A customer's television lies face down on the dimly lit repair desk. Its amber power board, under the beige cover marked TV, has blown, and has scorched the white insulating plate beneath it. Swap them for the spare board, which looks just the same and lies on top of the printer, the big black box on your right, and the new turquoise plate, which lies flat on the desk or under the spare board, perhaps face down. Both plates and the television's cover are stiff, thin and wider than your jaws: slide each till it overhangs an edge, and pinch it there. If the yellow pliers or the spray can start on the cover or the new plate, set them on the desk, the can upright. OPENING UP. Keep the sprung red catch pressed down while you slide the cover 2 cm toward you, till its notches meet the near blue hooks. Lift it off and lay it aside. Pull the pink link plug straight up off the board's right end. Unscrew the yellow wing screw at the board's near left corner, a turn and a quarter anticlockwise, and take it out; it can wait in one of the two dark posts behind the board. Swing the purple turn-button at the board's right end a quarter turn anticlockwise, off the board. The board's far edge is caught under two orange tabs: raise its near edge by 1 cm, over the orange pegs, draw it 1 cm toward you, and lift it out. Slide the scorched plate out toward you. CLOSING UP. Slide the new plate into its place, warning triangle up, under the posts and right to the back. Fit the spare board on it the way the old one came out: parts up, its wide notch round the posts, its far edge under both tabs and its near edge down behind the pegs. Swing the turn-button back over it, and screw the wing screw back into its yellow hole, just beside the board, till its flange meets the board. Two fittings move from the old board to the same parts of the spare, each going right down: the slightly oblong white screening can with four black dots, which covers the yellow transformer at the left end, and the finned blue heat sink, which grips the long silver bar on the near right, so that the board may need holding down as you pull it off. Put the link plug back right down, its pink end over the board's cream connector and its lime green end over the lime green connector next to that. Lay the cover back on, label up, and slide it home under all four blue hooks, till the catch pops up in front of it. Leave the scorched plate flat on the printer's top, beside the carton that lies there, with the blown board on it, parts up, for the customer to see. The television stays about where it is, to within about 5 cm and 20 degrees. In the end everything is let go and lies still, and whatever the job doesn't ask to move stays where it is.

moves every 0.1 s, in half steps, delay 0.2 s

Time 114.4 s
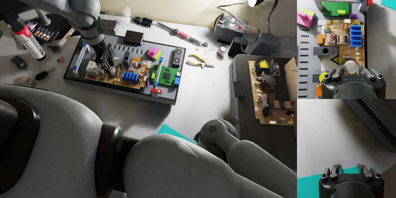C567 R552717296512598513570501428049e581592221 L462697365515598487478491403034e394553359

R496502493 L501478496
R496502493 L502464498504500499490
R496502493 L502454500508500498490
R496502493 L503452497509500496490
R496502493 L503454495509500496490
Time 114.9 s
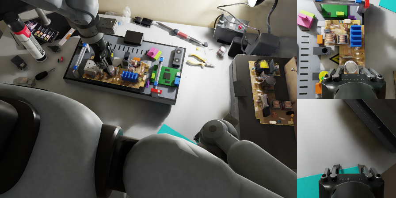C567 R552717296512598513570501428049e581592221 L462691365515598490478493403034e393549357

R496502493 L501454494508500498490e493454475
R496502493 L501452496508500498490e498450472
R496502493 L500472500506502499490
R496502493 L500490498
R496502493
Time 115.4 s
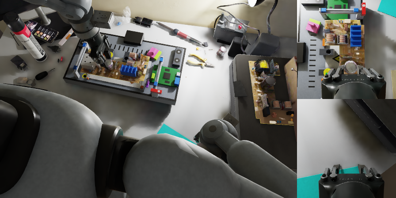C567 R552717296512598513570501428049e581592221 L462681364517598497478501402034e390540353

R496502493
R496502493
R496502493
R496502493
R496502493
R504486501 L492500530
R512470508 L484500559
R514468519 L481500563
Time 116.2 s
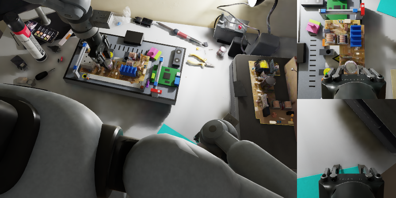C567 R552717295511599511570500429049e580592219 L462681365517598496477500403034e390539352

R511456530509490496500 L482500561
R508442537517482492500 L481500563
R504446536517484492500 L481500563
R501446535515484493500e482484471 L483500563
R504440540517480492500e482478471 L481502563
